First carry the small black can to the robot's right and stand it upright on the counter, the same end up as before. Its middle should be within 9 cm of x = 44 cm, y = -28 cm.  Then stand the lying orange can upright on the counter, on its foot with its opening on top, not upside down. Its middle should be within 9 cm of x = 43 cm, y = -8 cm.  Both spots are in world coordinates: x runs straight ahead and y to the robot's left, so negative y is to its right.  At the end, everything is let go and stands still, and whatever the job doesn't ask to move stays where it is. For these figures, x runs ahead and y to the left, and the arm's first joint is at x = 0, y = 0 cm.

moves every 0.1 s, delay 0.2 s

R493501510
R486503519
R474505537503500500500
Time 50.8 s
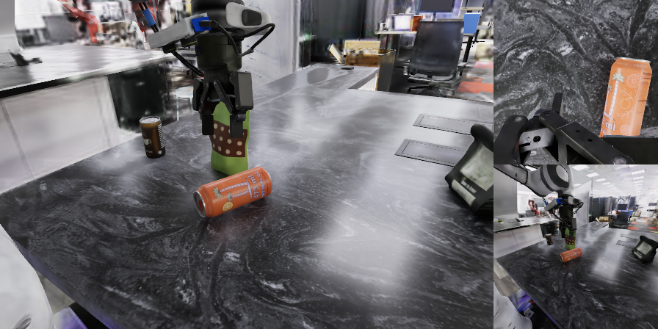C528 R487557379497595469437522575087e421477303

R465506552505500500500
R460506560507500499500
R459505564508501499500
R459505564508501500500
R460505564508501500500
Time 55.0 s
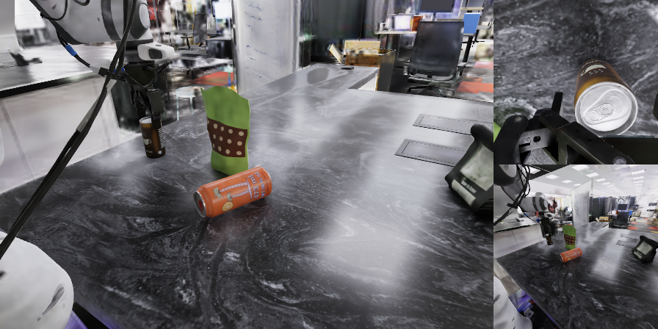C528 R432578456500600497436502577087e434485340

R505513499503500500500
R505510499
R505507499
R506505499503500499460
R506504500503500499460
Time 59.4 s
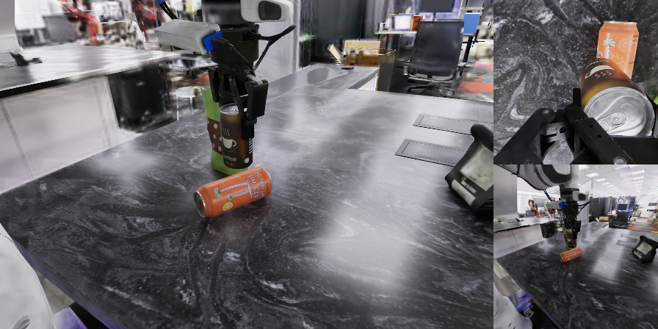C528 R499554377499600502443498582055e414479291

R571502457497501499490
R576503461497501498490
R580507463497501498490
R581511465496501498490
R581519466496501498490
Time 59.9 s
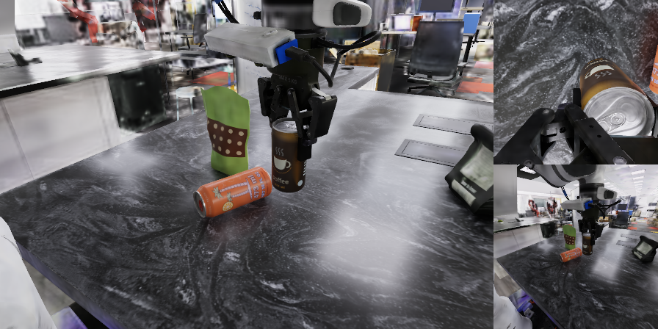C528 R520555358499600503445497583055e419478293

R580526467496501498490
R573536471495501499490
R566543475495500499490
R552546484496500499490
R540546491497500499490
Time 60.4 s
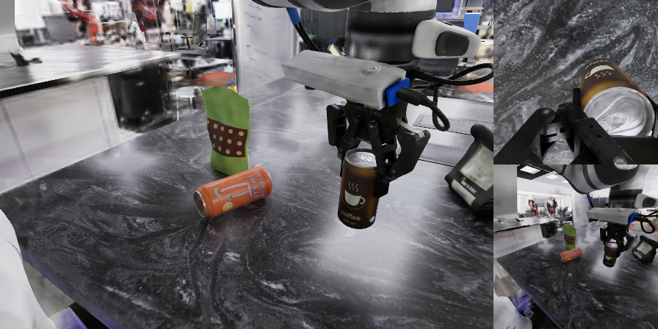C528 R542565344500600502447498585055e431477301

R529539498
R521532500
R515524502
R511519501
R509513501
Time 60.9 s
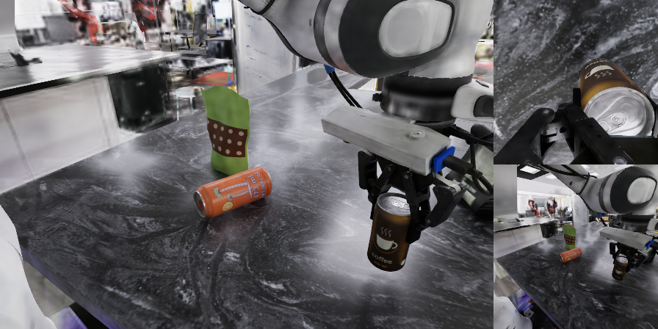C528 R550579342499600500447499585055e440477307

R508510500
R508507500
R508505500
R509505501
R509504501
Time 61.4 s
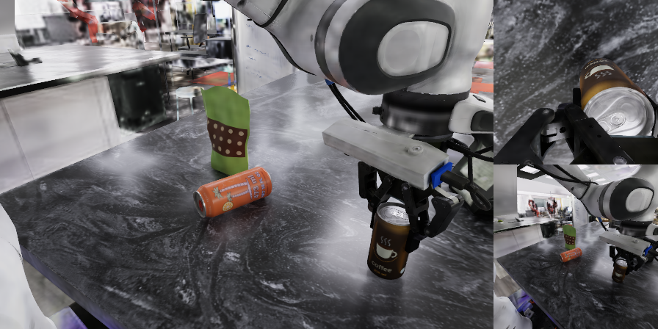C528 R551582342499600500447499585055e442478308

R507504501
R506503501
R504501501
R503499501
R502499501
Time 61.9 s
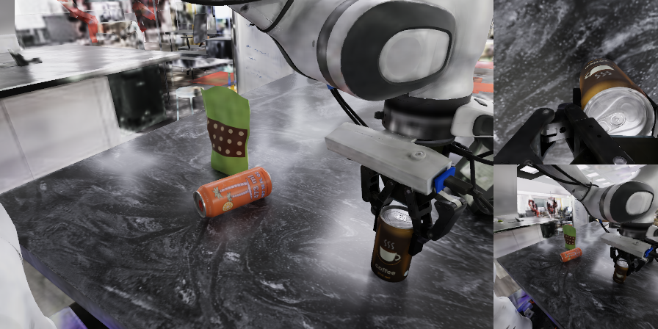C528 R552583342501600500447500585055e443478309

R502499501
hold
hold
hold
hold
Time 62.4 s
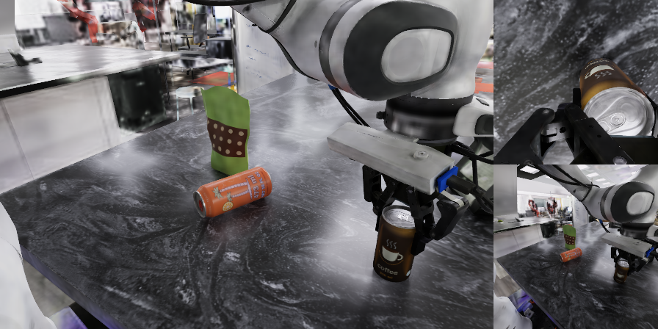C528 R553583342501600500447501585055e443478309

hold
R498499499
R498499499
R498499499
R498499500
R498499500
R498499500
R498499500
R498499500
R498499500
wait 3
R500501500
R500502500
R500502500500500500532
R500502500500500500532
R500502500500500500532
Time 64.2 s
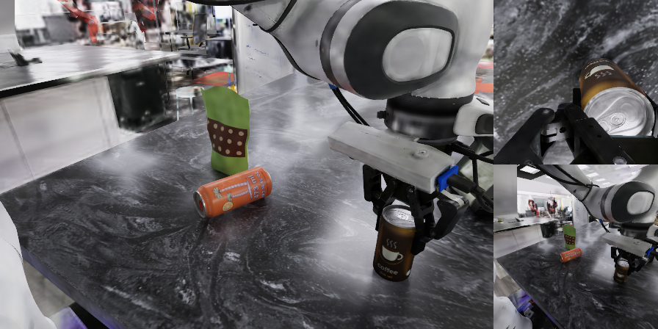C528 R553583342500600500447500585055e443478309

R500503500500500500526
R499503499500500500517
R499504499500500500508
R499504499
R499504499
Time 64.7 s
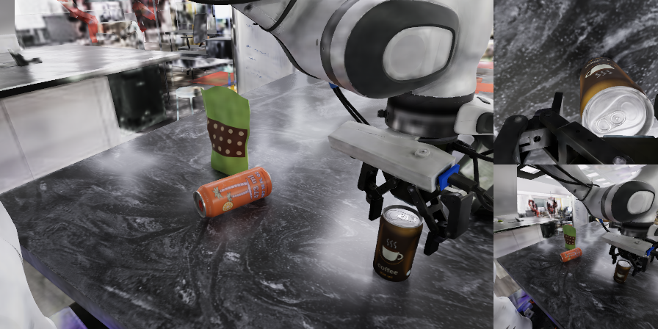C528 R553583342501600500447500585087e443478309

R499504499
R499503500
R500503500
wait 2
R502488500
R502476500
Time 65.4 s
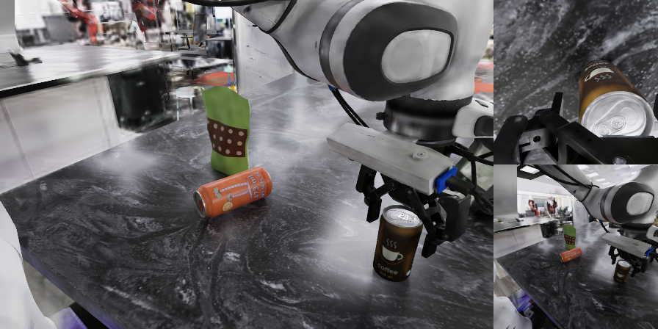C528 R552583342500600500447500585087e443478309

R495459505
R486444510
R467452520500500499500
R451466529500501498500
R440485534500501496500
R432499535501501495500
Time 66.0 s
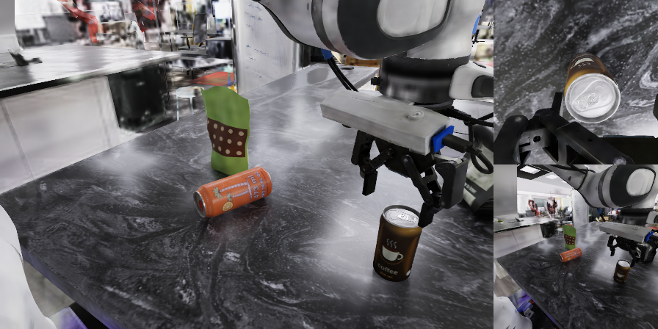C528 R548570348501600503446499584087e436477305

R431506533502502493500
R433507532503502491500
R434507532503502491500
R434507532503501490500
R435506532504501490500
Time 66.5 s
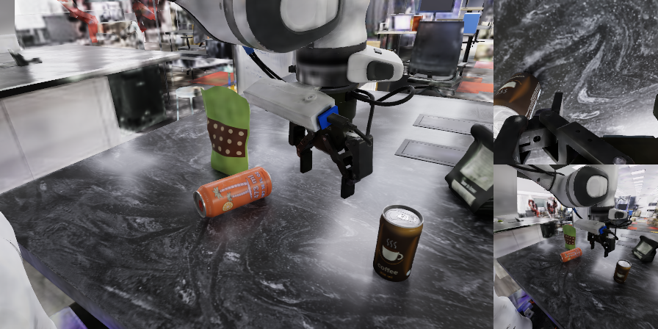C528 R524571364506600506446499584087e422477297

R436507532504502490500
R437506532505502490500
R438506533505502491500
R442506531505502492500
R447505530505502493500
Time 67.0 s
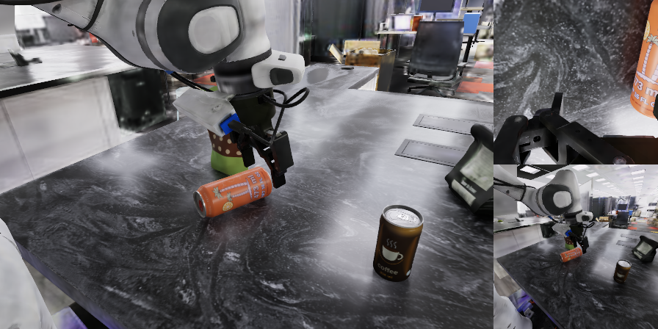C528 R499575379517598510445501584087e409481288

R458503523504502495500
R467502518503502497500
R481500510503502498500
R490499506502502499500
R496498503
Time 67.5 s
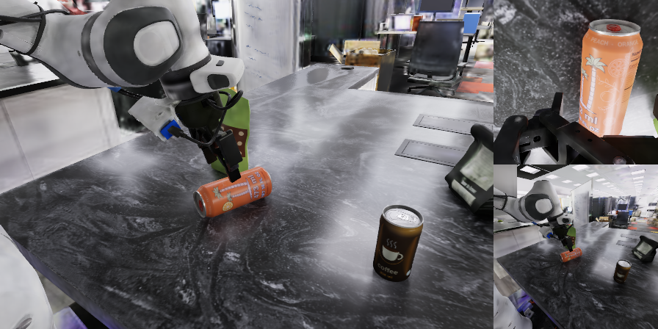C528 R485577387522597512445502584087e404483285

R497498502
R497498502
R497498502
R497498502
R497498502
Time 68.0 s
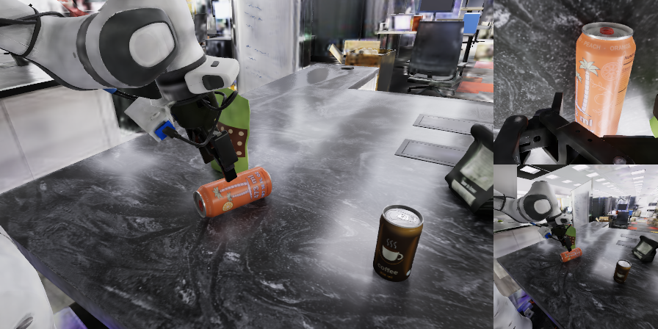C528 R485577387522597513446501584087e403483284

R498499501
hold
hold
hold
hold
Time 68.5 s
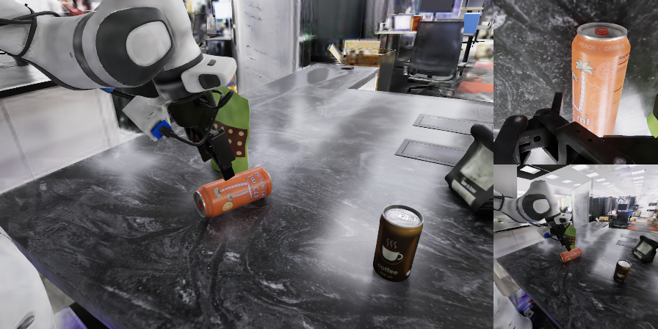C528 R484576388522597513447501585087e403483284

hold
R504511501
R506522502
R508531503
R509535504
R510532504
R511527504
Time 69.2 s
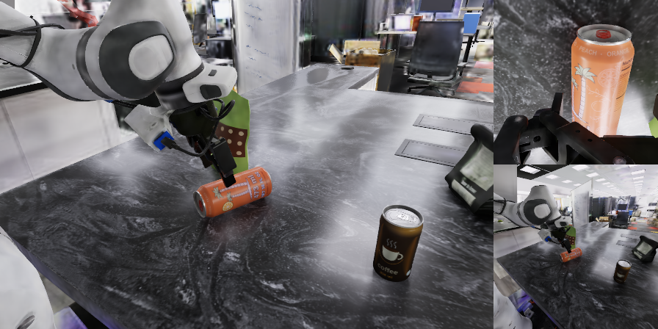C528 R485584388522596515447499585087e405482286

R511522503
R510517502
R510514501
R509512501
R509512501
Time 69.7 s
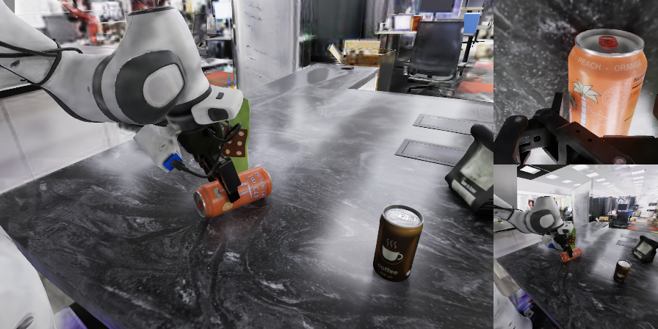C528 R486590389521597515447499585087e409480291

R509512501
R509512500
R508509500
R507507499
R507504499
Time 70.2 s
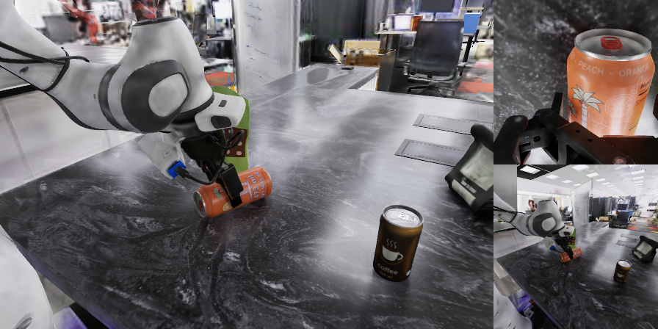C528 R487593390521597515447499585087e411479293

R507503499
R507503499498499499460
R507503499498499499460
R506502500499500499460
R504501501499500500460
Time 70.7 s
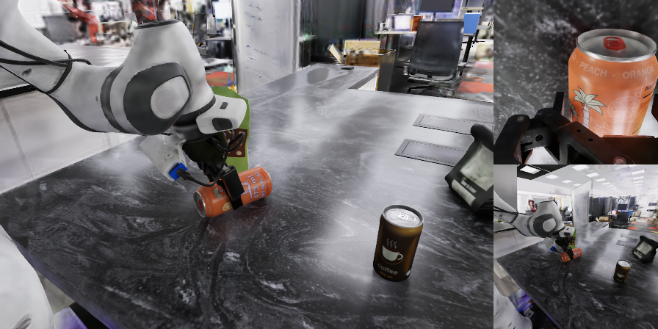C528 R488594389522597514446500584071e412479294

R502500502500500500460
R502500502500500500460
R501500501500500500460
R501500501
hold
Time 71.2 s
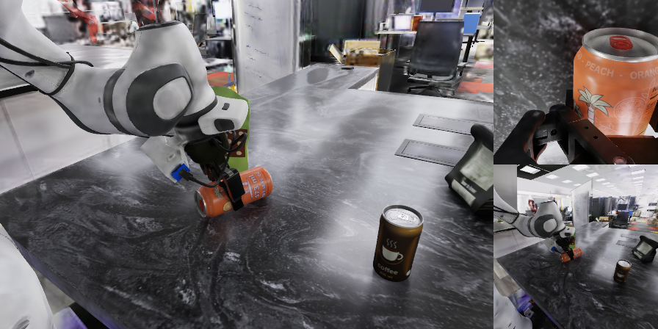C528 R488594389522597514446500584067e412479295

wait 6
R500490500499500502490
R500480500498500503490
R501468498495500508490
R503457497492500513490
R506449497490499518490
R507447498489498522490
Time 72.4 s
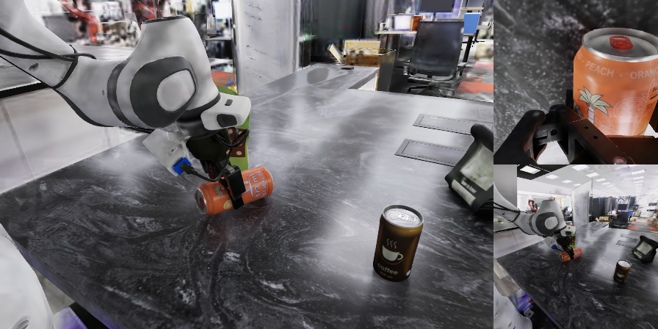C528 R489589387516599506448503585067e414478296

R508451498489498525490
R510456498488498526490
R511463497488498527490
R513467497487498528490
R513470497487498528490
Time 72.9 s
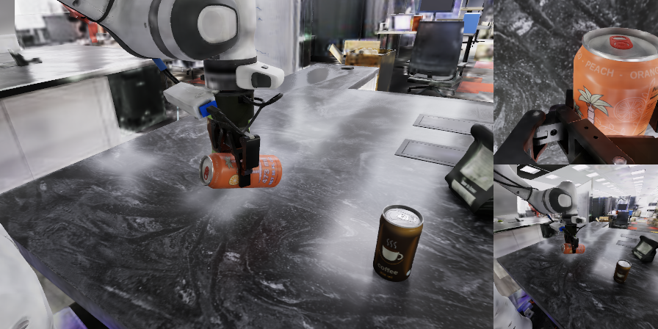C528 R493576383489599489448504586067e424477304

R514471497487498528490
R513471497488498528490
R513471497488498528490
R513471496488498528490
R513471496488498528490
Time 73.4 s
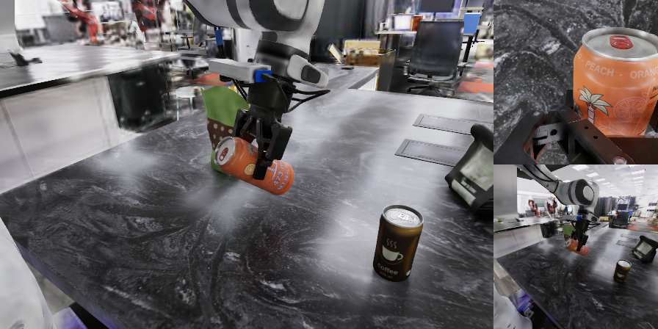C528 R498572378463589472448505585067e440479318

R513472497488499528490
R513473497488499528490
R513474497488499528490
R514475497489500528490
R513477498489500528490
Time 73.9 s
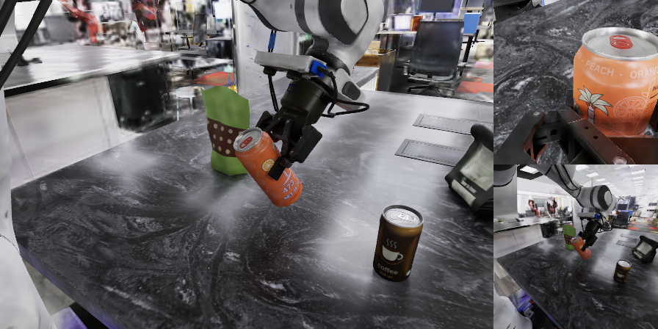C528 R504569373439566457447505585067e460489333

R512479499489500528490
R510484501489500526490
R508488503490500524490
R505493506494500518490
R503495507497500513490
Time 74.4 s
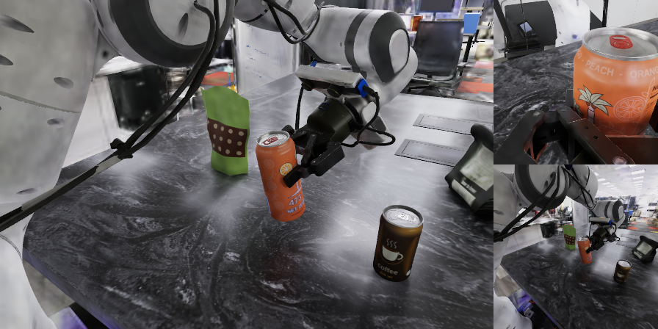C528 R509571369421534449447504584067e477506343

R500489508500499509490
R498485507501499506490
R498488508503500503490
R497492507503500502490
R497493507503500502490
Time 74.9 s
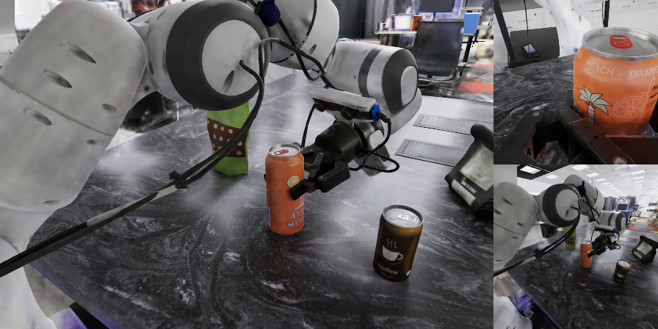C528 R510574369419526447446504584067e483515347

R497496507503500502490
R497499507503500502490
R497502507503500502490
R497503507503500502490
R497504507503500502490
R497504507503500502490
R497504507503500502490
R497504507503500502490
R497504507503500502490
R496504508503500502490
R496504508503500502490
R496504508503500502490
R496504508503500502490
R498502504501500501490
R500500500500500500490
R500500500500500500520
R500500500500500500520
R500500500500500500520
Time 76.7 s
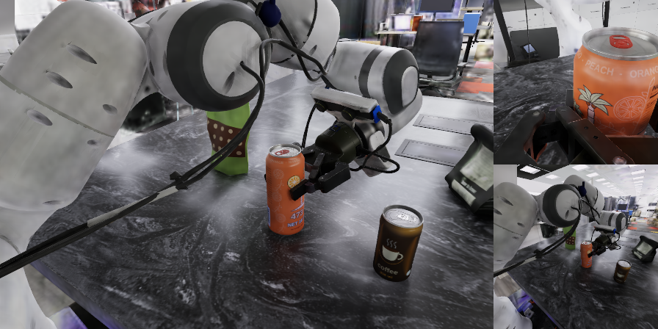C528 R510574369419526447446503584067e483515347

R499498500500500500515
R499495502501500500506
R498492503
R498492503
R498492503
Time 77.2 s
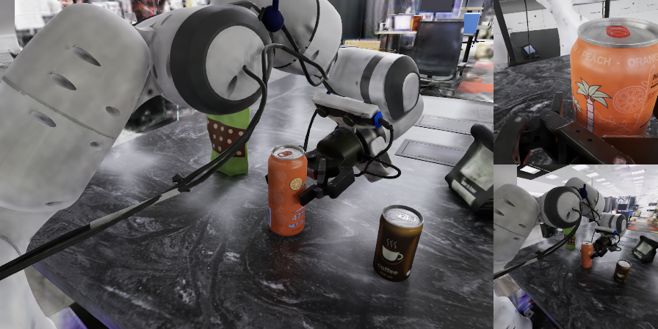C528 R511576368419525447447504584087e484516347

R498493502
R498495501
R498497500
R498499499
R505498503
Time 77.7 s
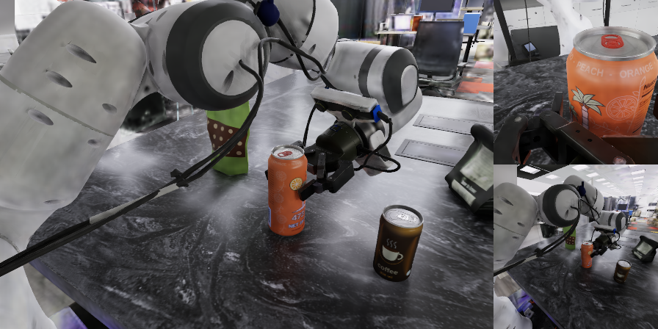C528 R510574369419527447446503584087e483515347

R512496508500500500500
R521492514503500495500
R528491518507500489500
R532486520510500484500
R534481521512500481500
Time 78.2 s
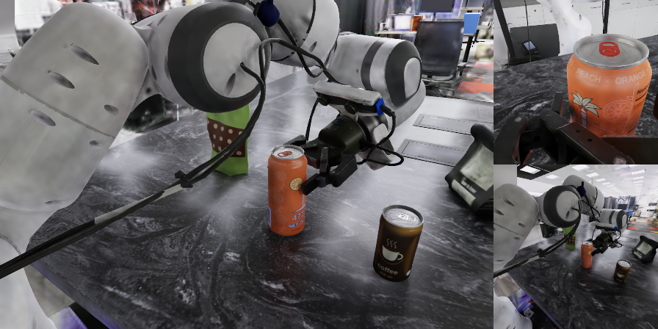C528 R513572371421531448446503584087e483515347

R533479520513501480500
R530478518513501480500
R525480514510501484500
R521483512508501487500
R515492508505501492500
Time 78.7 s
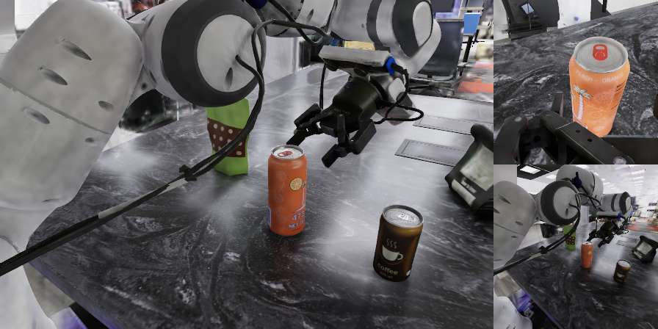C528 R523562377430555454446502584087e482513347

R511500505502501495500
R509506503501501497500
R508508503
R507508502
R507508502
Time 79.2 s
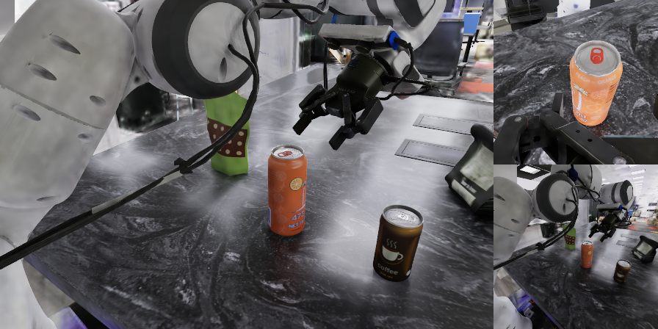C528 R525558379433560456446502584087e481511346

R506507502
R504505501
R503503501
R502501501
hold
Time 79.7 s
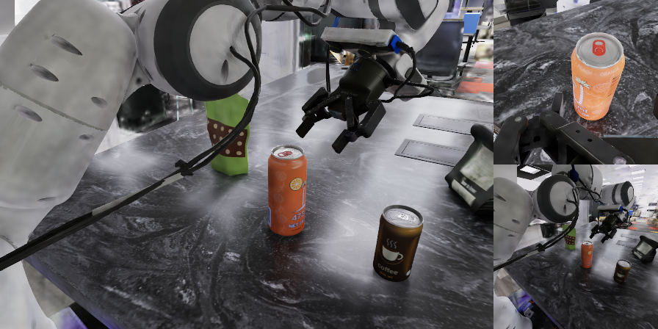C528 R527560379434561457447502585087e482512346

hold
hold
hold
hold
hold
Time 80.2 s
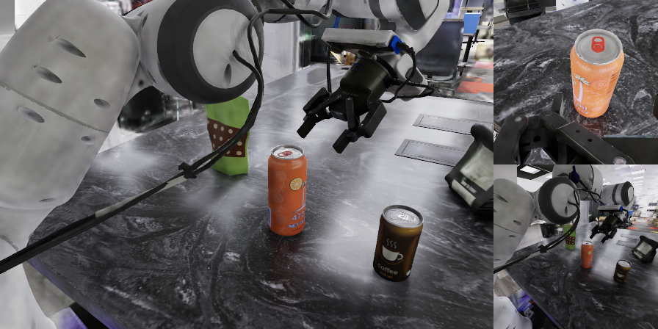C528 R527560380434562458447502585087e482513346

hold
hold
hold
hold
hold
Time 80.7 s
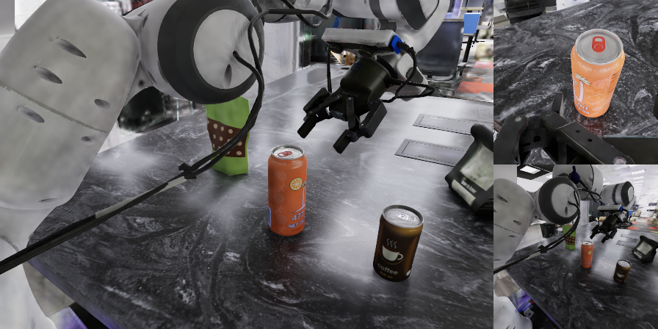C528 R527560379434562457447503585087e482513346

hold
hold
hold
hold
hold
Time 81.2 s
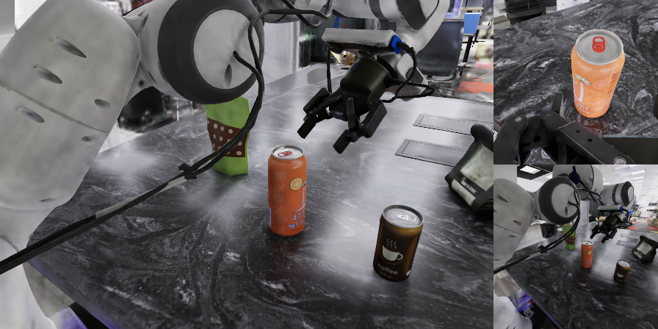C528 R527560379434562457447503585087e482513346

hold
hold
hold
hold
hold
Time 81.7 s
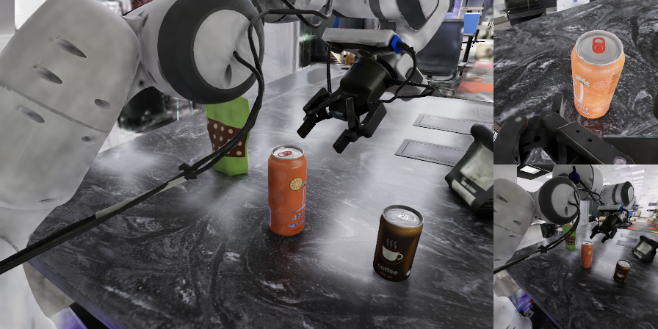C528 R527560379434562457447503585087e482513346

done
